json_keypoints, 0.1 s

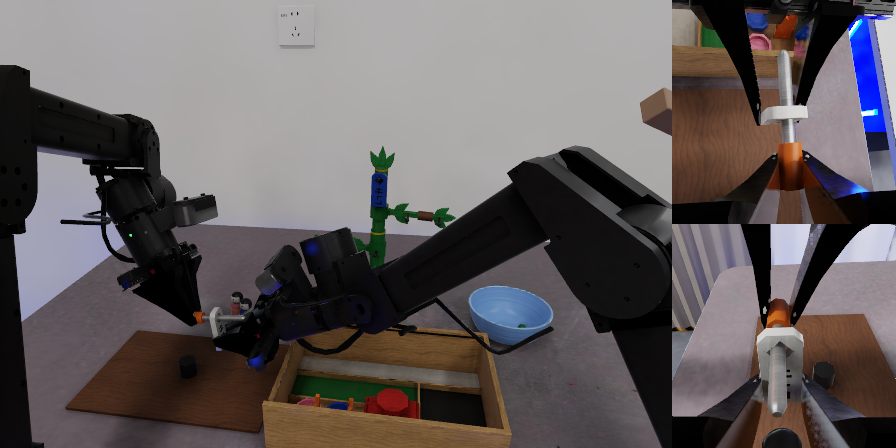R 280 202 115, -1 93 -37, 100 0 -4, 24. L 279 245 144, -20 -50 -84, -98 1 22, 13. Camera -195 -17 478, 92 14 -38, 15 -99 0
{"right": {"points": [281.4, 90.7, 160.2, 258.3, 202.1, 116.4, 301.8, 201.9, 114.6]}, "left": {"points": [302.9, 305.6, 245.1, 263.1, 245.4, 147.8, 295.7, 245.0, 140.5]}}

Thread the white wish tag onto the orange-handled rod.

{"right": {"points": [281.4, 90.7, 160.2, 251.5, 202.1, 116.7, 308.6, 201.9, 114.3]}, "left": {"points": [302.8, 305.7, 245.2, 269.5, 245.4, 146.4, 289.0, 245.2, 142.0]}}
